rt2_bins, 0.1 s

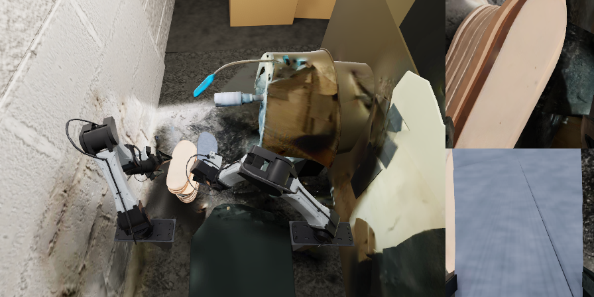R 262 119 259, 49 31 -82, -6 -92 -39, 78. L 327 318 213, 42 -62 -67, 37 -55 74, 93. Camera -163 10 1274, 48 3 -88, 2 -100 -2

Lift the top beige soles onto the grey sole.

0 127 127 121 116 124 127 124 128 128 128 128 128 128 16
